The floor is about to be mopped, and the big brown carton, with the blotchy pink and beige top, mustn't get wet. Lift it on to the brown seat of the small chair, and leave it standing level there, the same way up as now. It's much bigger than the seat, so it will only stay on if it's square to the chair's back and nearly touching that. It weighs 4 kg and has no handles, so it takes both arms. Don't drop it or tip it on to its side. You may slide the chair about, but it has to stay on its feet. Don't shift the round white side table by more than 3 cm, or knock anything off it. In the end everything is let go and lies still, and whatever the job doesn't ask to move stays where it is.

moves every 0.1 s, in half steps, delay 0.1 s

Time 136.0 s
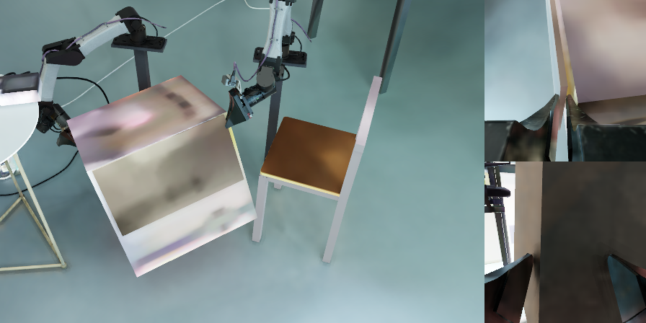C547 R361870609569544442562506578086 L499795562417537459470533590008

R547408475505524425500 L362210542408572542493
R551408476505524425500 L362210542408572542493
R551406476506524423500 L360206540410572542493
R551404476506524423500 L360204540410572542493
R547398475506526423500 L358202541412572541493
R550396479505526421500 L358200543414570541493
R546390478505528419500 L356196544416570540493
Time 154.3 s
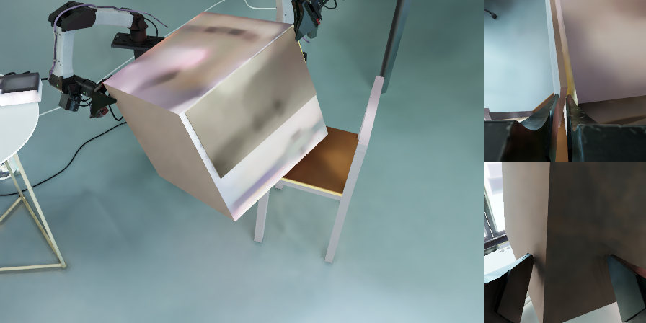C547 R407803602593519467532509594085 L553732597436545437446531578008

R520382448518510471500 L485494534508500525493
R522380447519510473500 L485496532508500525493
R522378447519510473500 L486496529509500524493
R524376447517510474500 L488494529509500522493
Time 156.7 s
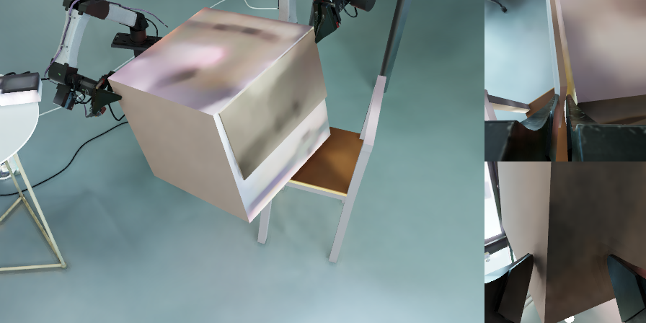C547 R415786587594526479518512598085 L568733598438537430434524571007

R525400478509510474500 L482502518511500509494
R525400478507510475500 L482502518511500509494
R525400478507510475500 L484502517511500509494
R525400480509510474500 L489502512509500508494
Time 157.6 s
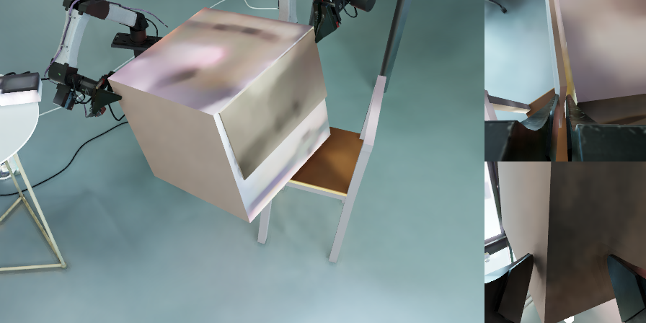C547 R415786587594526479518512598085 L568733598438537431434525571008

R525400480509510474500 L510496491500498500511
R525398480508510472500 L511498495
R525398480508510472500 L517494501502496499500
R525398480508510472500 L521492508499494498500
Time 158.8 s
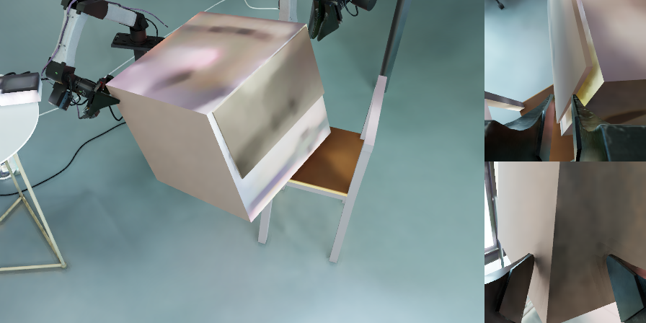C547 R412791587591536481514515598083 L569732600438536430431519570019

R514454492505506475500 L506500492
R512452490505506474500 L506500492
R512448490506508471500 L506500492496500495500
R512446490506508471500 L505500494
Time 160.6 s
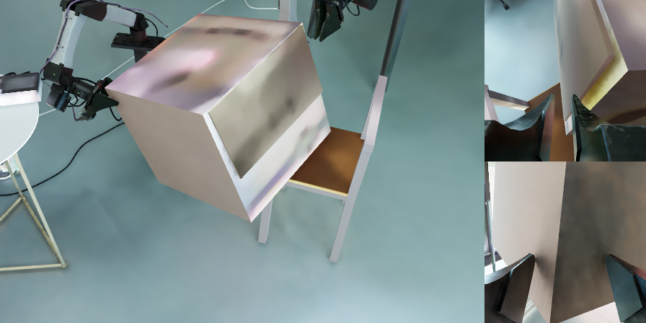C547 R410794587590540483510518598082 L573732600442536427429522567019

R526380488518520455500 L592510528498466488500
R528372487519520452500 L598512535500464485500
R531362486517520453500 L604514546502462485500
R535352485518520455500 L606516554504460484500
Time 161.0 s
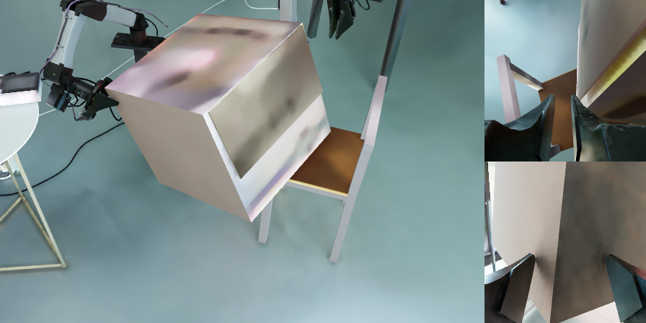C547 R410794587590539483510518598082 L586732603457536417420526554019

R543338483516518456500 L605516564506458484500
R551324481514516456500 L603518569507458483500
R556316479512516457500 L599516579507458483500
R559314480512514457500 L594514584507458483500
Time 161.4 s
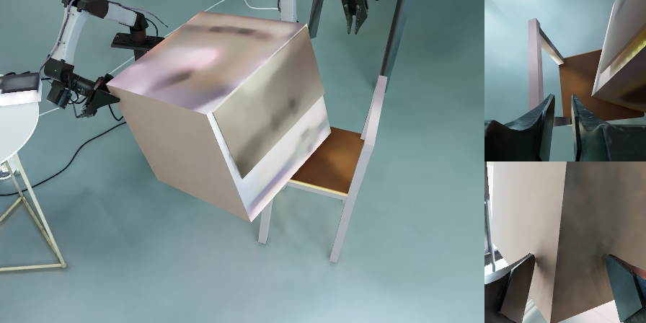C547 R413789587590539484510518598082 L603733613479538410411531534019

R563316479510514457500 L589514592509458483500
R565320480508512458500 L583514596509458483500
R567324480508512458500 L575512596512460484500
R569326481506510458500 L567512597512462484500
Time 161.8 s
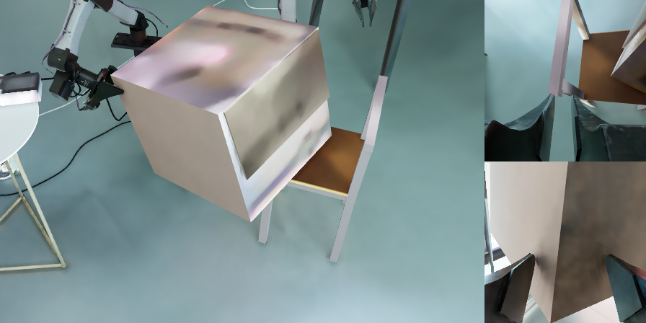C547 R417779586591539485509517598081 L617735627503540409407535513019

R572330482504508459500 L554510588512466486500
R574334482504506459500 L546508582511470488500
R578338483503504461500 L532508565510476491500
R579342484504502463500 L524506553510482491500
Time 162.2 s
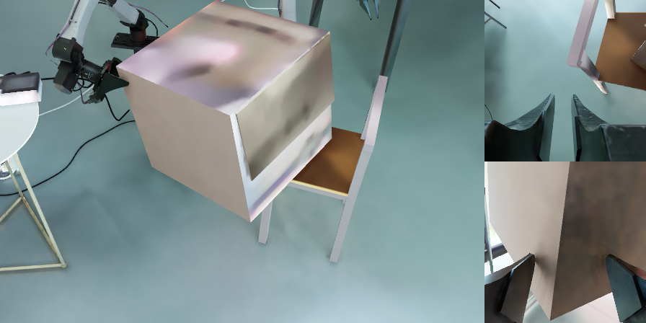C547 R423769584591538486508517598081 L625735640521542412408539497019

R581350486502502464500 L516506533508488493500
R584356487502500466500 L509506522509492495500
R582368488503498468505 L505506515507496496500
R580380488502496472500 L502506514507496496500
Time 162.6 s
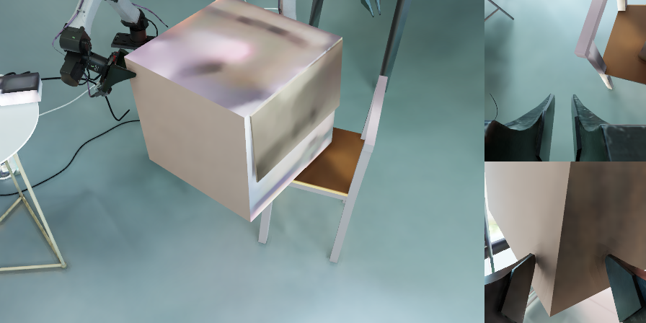C547 R432756582593535487508516598080 L628735643526543414409541493019

R574396490501494475500 L502506514507496496500
R567410492501494477500 L502506514507496496500
R556426493501494481500 L503504511505496496500
R549436496499494484500 L502504508
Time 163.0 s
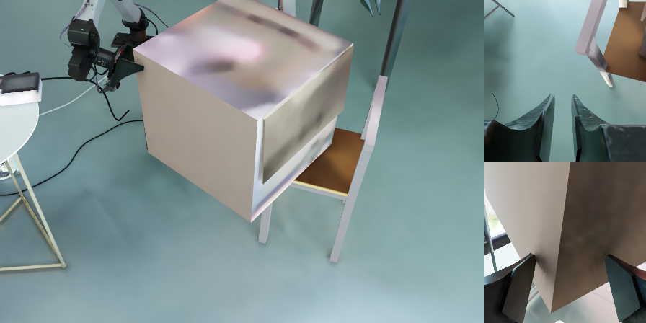C547 R438750580594531489507514599080 L628736644527544414410542493019

R540444500497496484500 L503502503
R534446500497496484505
R532448501495496485500
R530448503495496485500
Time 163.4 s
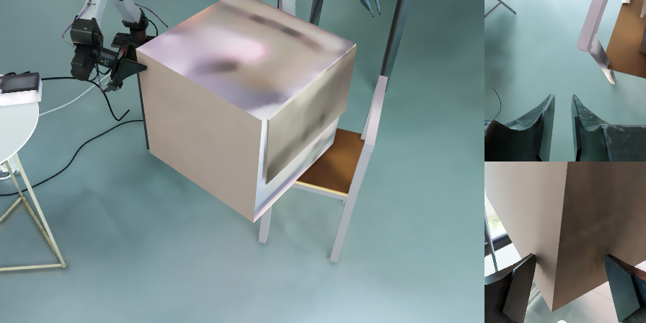C547 R440749579594531490507512599079 L628736645529545415410543492019

R530448503495496485500
R530448503495496485500
R530448503495496485500
R530448503495496485500
R539448503495496485514
R547450503497494484509
R557452502497492484507
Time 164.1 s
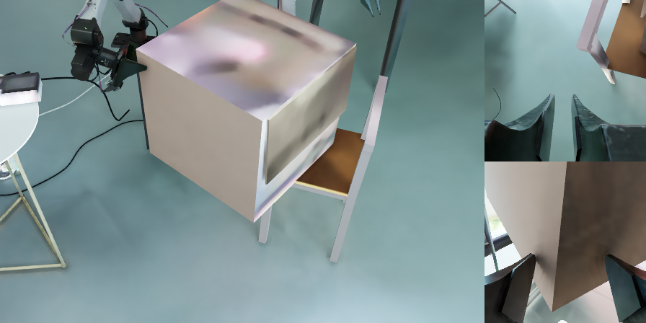C547 R440748579595530490507511599086 L628736645529545415410543492019

R563462500496490487500
R566466499497488489500
R570468497497488489500
R566468497495488489500
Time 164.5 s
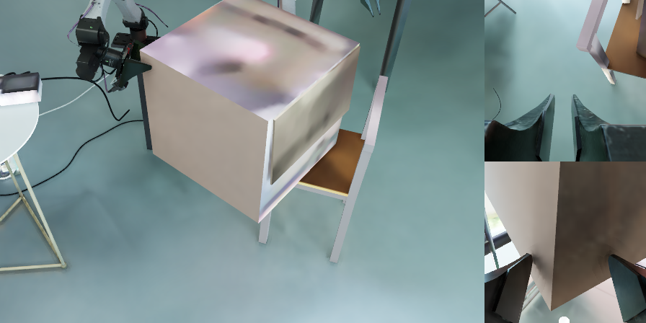C547 R444747578595529491506510599088 L628736645529545415410543492019

R560468492493490490500
R556468491491490492500
R556468491491490492500
R555468494489490493500
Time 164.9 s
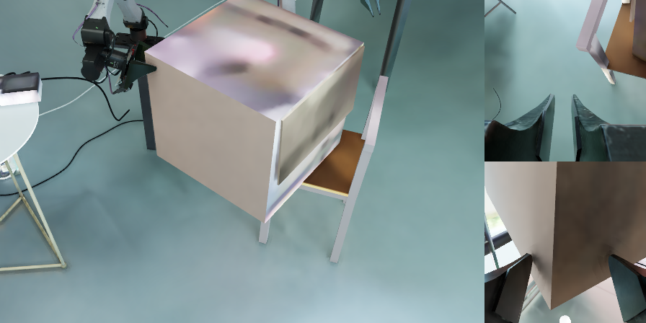C547 R448746576596528492505509599088 L628736645529545415410543492019

R553470496489488491500
R548472500491490490500
R544472501491490490500
R543472504491488490500
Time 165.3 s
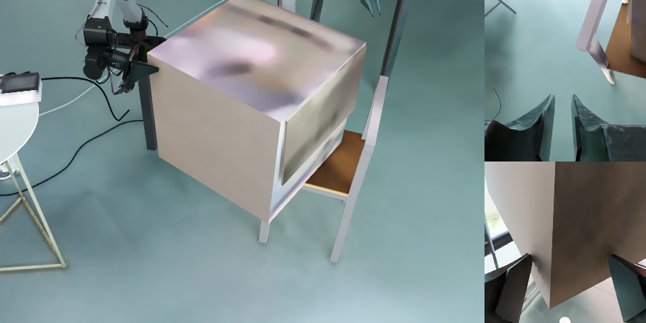C547 R450746575595529492505510599088 L628736645529545415410543492019

R539472505491490490500
R540472507491490490500
R540472507491488490500
R538472507491488490500
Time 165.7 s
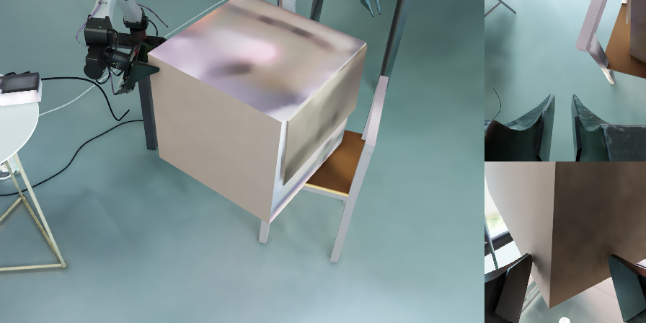C547 R450746575595529492505510599088 L628736645529545415410543492019

R538472507491490490500
R538472507493490490500
R538472507490488488500
R538474507490488488500
R539474505491488490500
R542474500491488490500
R547476496491488490500
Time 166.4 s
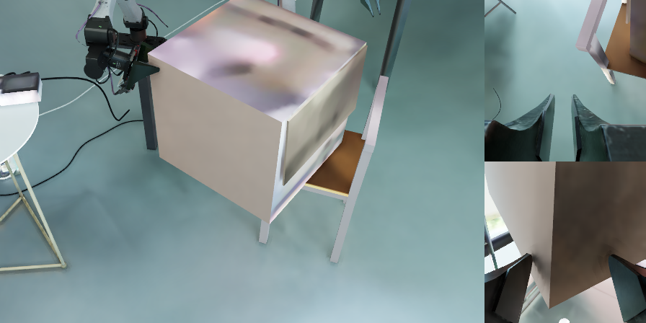C547 R450746575595530492505510599088 L628736645529545415410543492019

R552476491488488489500
R559478486488486489500
R565480480486486490500
R573482474486484490500
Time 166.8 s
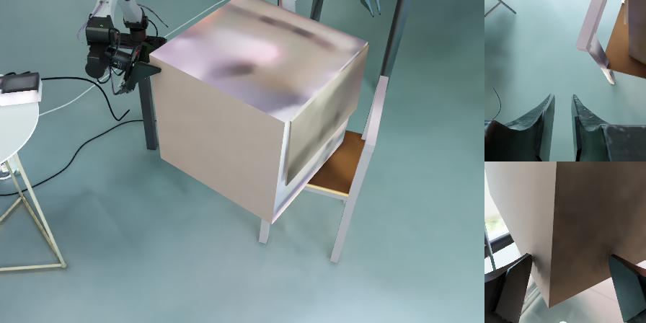C547 R452745573595531493504511599088 L628736645529545415410543492019

R575484473484484490500
R579486470484484490500
R579490470484486490500
R578494468483486493500
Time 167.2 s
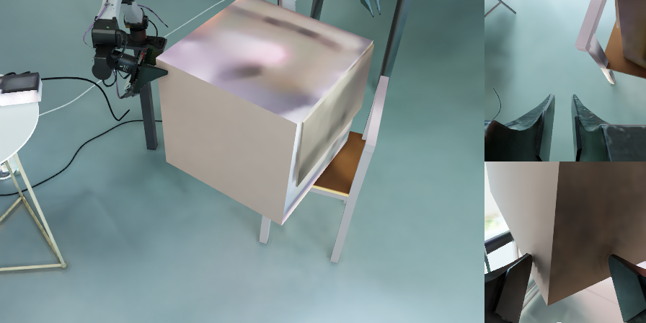C547 R458745569595531494502513599088 L628736645529545415410543492019

R578496468483486493500
R578498468482486495500
R579500470482486495500
R579502472478488496500
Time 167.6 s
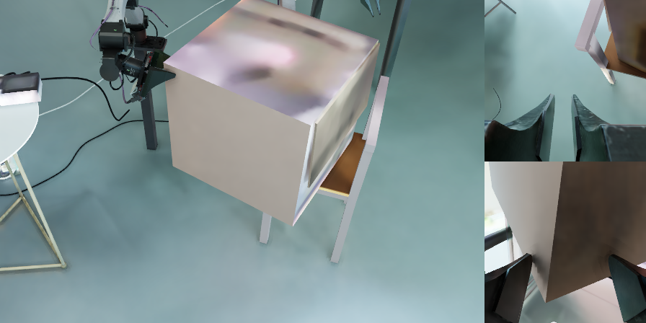C547 R464744565595531496499516599088 L628736645529545415410543492019

R581502471474488497500
R583504471470488497500
R587504469464488498500
R589504471462490499500
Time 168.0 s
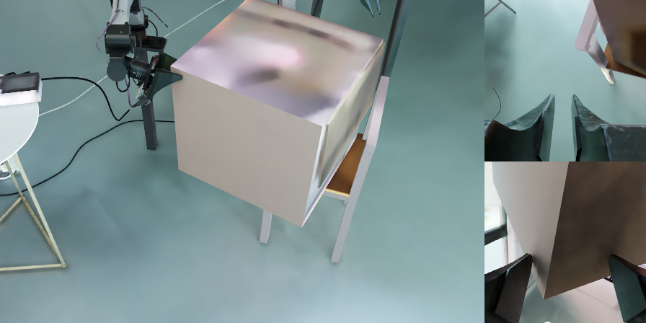C547 R470743560595530496498522598088 L628736645529545415410543492019

R591506470460490500500
R596508471456490501500
R602508471452490502500
R608510476451490502500
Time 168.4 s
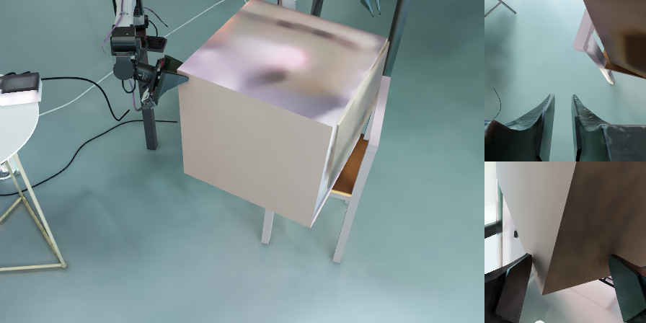C547 R474742557595530494498527596088 L628736645529545415410543492019

R613512480449490503500
R612512483451488502500
R611512487451488502500
R603512490451488502500
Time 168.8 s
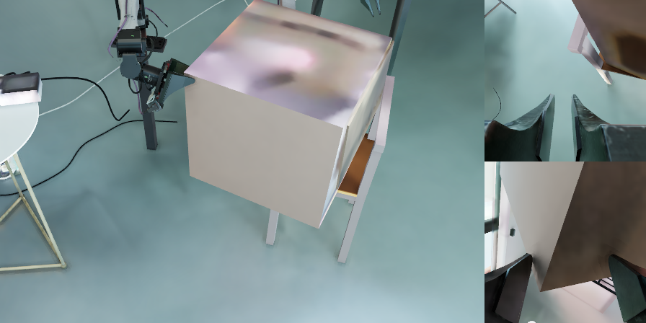C547 R479742554595530493497532595088 L628736645529545415410543492019

R597512496453490504500
R587512499455490503500
R582512500457490503500
R579514499459488502500
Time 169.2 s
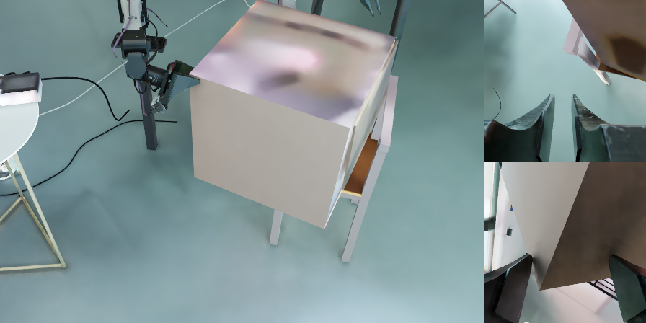C547 R482742553595530492497535594088 L628736645529545415410543492019

R577514500459488502500
R575512500459488502500
R572514503461490501500
R572514503461490501500
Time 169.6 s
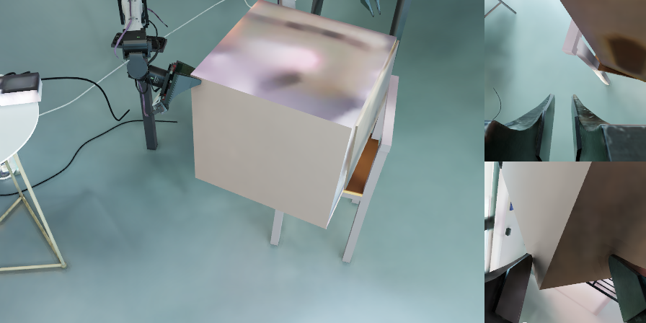C547 R483742553595530492497536593088 L628736645529545415410543492019

R572514503461490501500
R556512504467492502500
R541510504473494502500
R524506503482496501500
R509504503490498503500
R494502502493502504500
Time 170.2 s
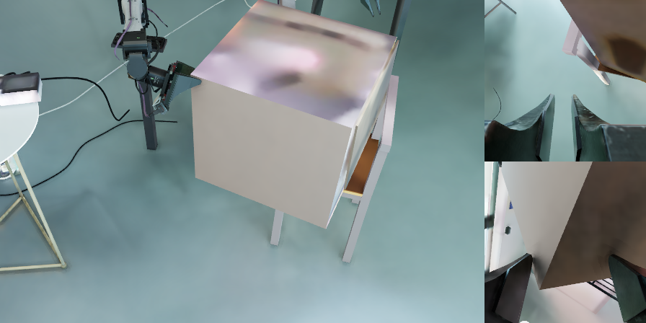C547 R483742553595529492497536593088 L628736645529545415410543492019

R482500501493504504500
R475498501482508503500
R471496500471512502500
R470492499456514501500
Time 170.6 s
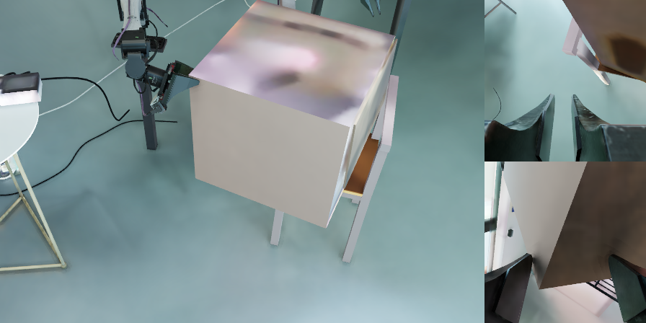C547 R480744554595531490499535594088 L628736645529545415410543492019

R475482495442516501500
R486474496428516503500
R493466498420516505500
R508464514416514507483
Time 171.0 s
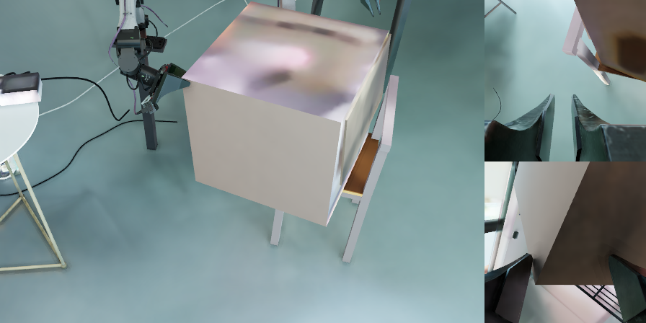C547 R474748555591532475508546588088 L628736645529545415410543492019

R522462531415510509483
R538466555419502510468
R557474571426494510477
R575484594435480507466
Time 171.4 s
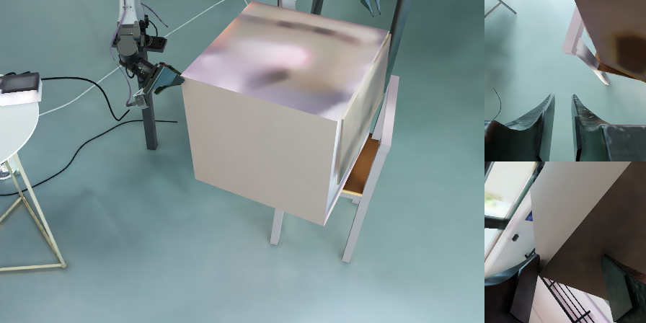C547 R470748555583532454516564575065 L628736645529545415410543492019

R595496622445464506476
R602496624459450504483
R610498630471438502494
R613500631481428499495
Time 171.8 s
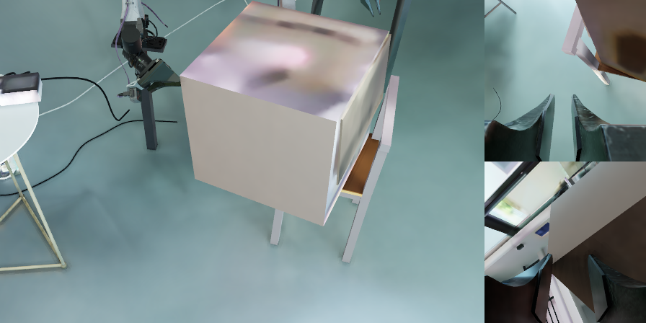C547 R466747553569528434523578558040 L628736645529545415410543492019

R613500633484426501500
R613500633485426500506
R613500633485426500500
R613500633485426500500
R613500633485426500500
R613500633485426500500
R613500633485426500500
R613500633485426500500
R613500633485426500500
R613500633485426500500
R500500500500500500500
hold
R507500504
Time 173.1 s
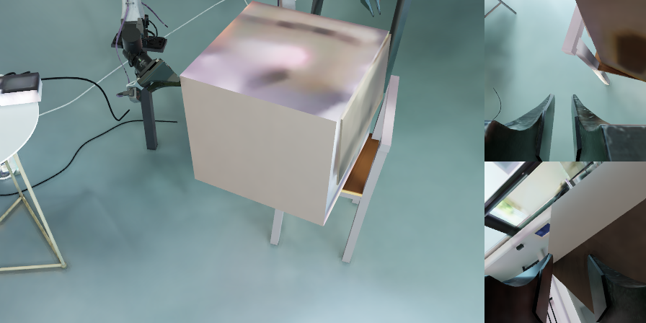C547 R466748553569528433524579557039 L628736645529545415410543492019

R511498507496494501500
R511498507496494501500
R511498507496494501500
R511498507496494501500
R511496507494494502500
R511496507494494502500
R511496507494494502500
R511496507494494502500
R509486503492494502540
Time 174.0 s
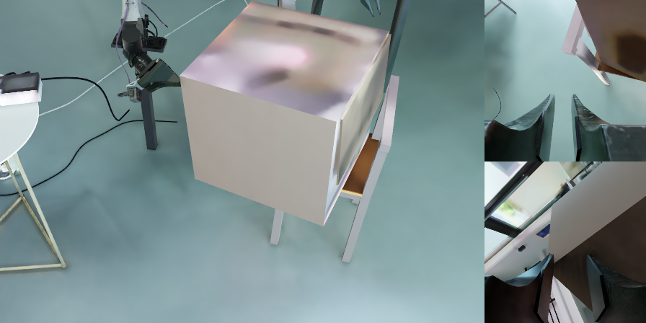C547 R466748553569528433524578558038 L628736645529545415410543492019

R509476502492492502540
R510462499485490505537
R505444490476492505512
R511428495467488508507
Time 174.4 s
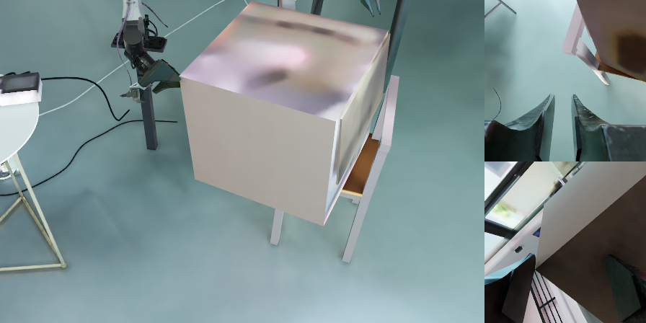C547 R468749555571532438521575563083 L628736645529545415410543492019

R517418501463486509500
R522428512459484510500
R526438523457484511500
R531442534455482511500
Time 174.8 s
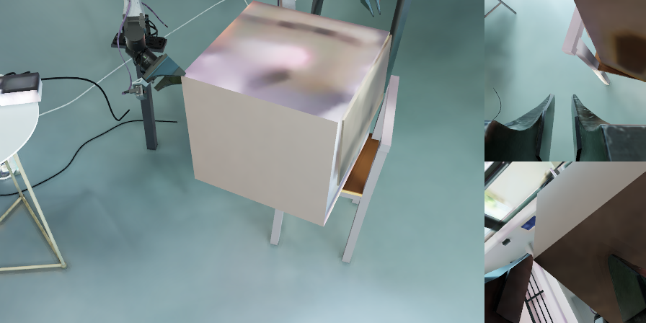C547 R472746558575532442513579560087 L628736645529545415410543492019

R534446542455482511500
R535454546455482511500
R533460546457484511500
R529464541457486511500
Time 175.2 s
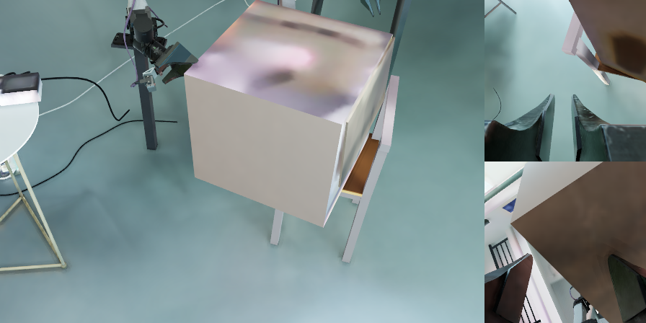C547 R480741567581529449502586551087 L628736645529545415410543492019

R528464537455488510500
R527464536457490509500
R527464536456492507500
R523462528457494505500
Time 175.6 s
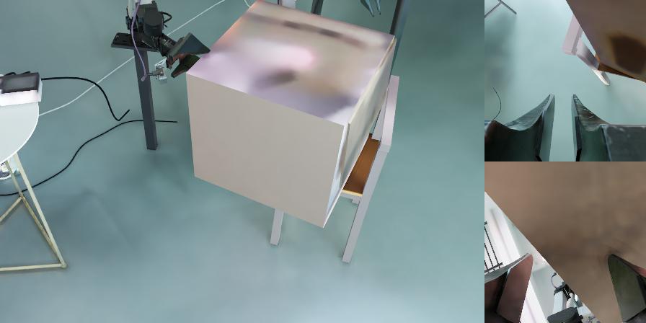C547 R488740577585528455492590542087 L628736645529545415410543492019

R517464520459498504500
R507462504463502501500
R500464492465506500500
R492466480468510499500
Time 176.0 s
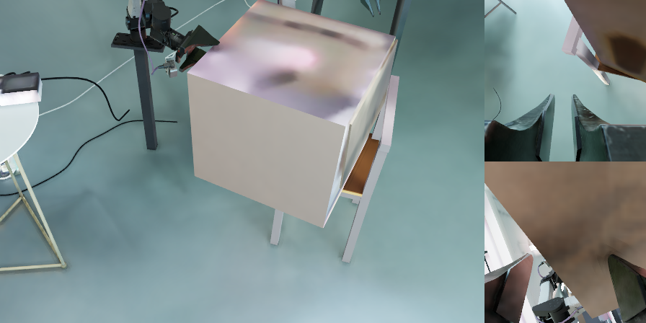C547 R493740586588528461486593535087 L628736645529545415410543492019

R487468472470512499500
R484468469472512496500
R484468467472512496500
R484468467472512496500
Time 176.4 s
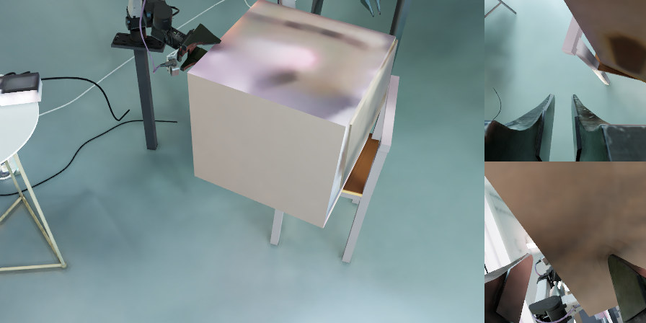C547 R494740586588528461486593534087 L628736645529545415410543492019

R484468467474512495500
R484468469474512497500
R491470476478510496500
R492472480482508497500
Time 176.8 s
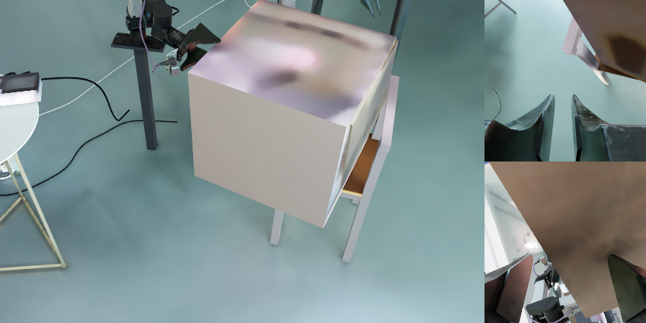C547 R494739585587526459486595529087 L628736645529545415410543492019

R493480485488506495500
R495484489493504496500
R497488490495502497500
R498490494
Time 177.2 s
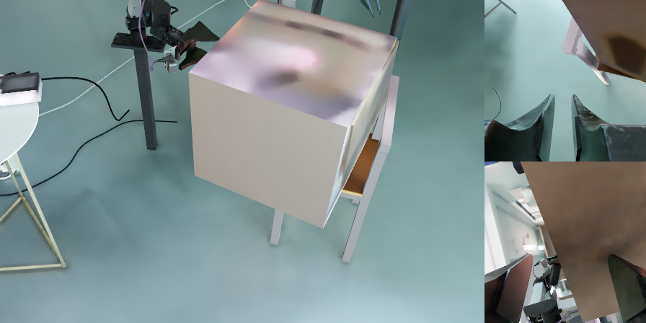C547 R493737584586523455487596524087 L628736645529545415410543492019

R501492498
R502494499
R502494499
R502494499
R502494499
R502494499
R502494499
R502494499
R502494499
R502494499
R502494499
R502496499
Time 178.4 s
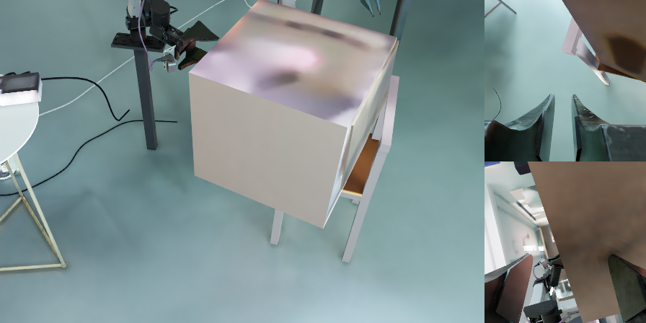C547 R492736583586522455488596524087 L628736645529545415410543492019

hold
hold
hold
R501504502
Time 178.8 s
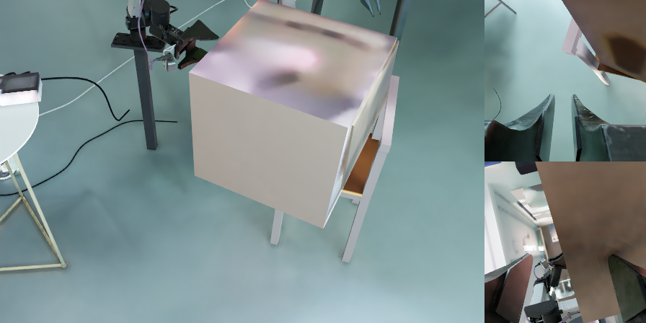C547 R492735583586522454488597523087 L628736645529545415410543492019

R501504502
R514506498498500501500
R525510494496498501500
R526506488494498502500
R526506484492498500500
R525512480494496500500
R525514473494496500500
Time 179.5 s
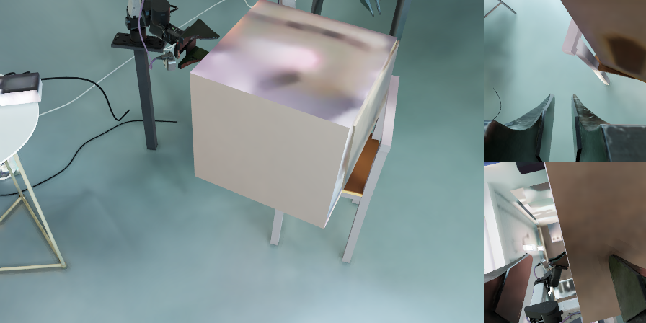C547 R493734582586521454488597521088 L628736645529545415410543492019

R528514469496492501500
R529516466496492501500
R533518465496490501500
R534522469498488501500
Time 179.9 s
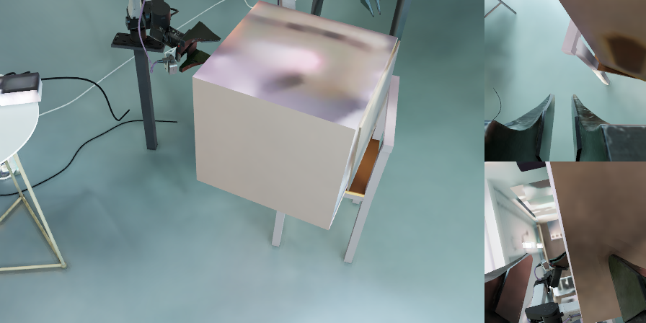C547 R494733577587520456488597520088 L628736645529545415410543492019

R537524470499488502500
R540528473501486502500
R544530478501486504500
R547532484503484503500
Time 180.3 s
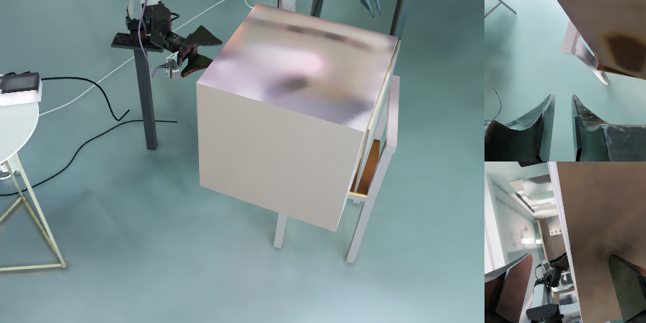C547 R496733571589519459488598518088 L628736645529545415410543492019

R551536489503484503500
R552538493503482503500
R556540498505482503500
R557540502505482503500
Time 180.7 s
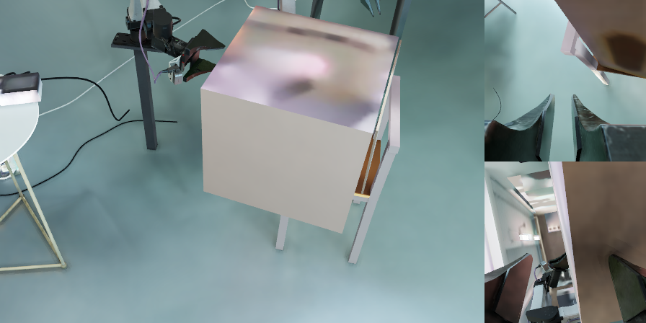C547 R498732566590518461487598516088 L628736645529545415410543492019

R557542508507482504500
R558544512507482504500
R555546517509482503500
R554546519509484503500
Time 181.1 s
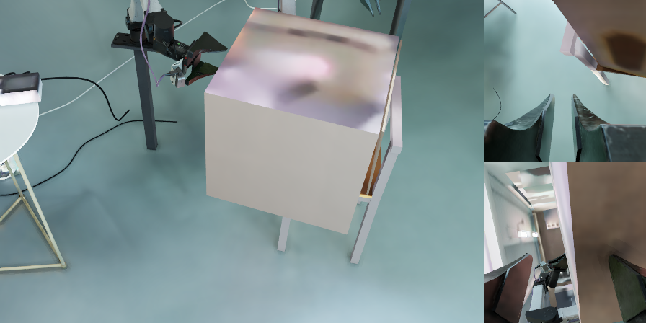C547 R500732563591518463486598514088 L628736645529545415410543492019

R551546524509484503500
R550546527509486503500
R550548527509486503500
R550546527509486503500
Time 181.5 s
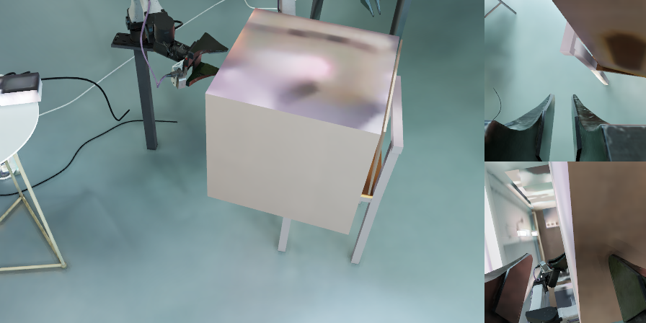C547 R500732562591518464486598514088 L628736645529545415410543492019

R550546527509486503500
R550546527509486503500
R550546527509486502500
R550546527509486502500
R537556504509494503500
R524564482508502506500
R522568468509504508500
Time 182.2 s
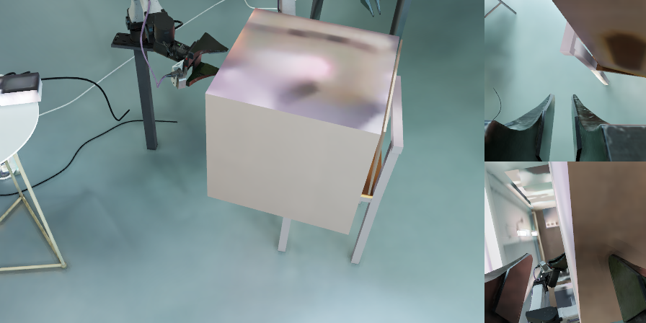C547 R500732562592518464486598514088 L628736645529545415410543492019

R523574458509506510500
R525578453511506509500
R527580450511508509500
R530584455514506510500
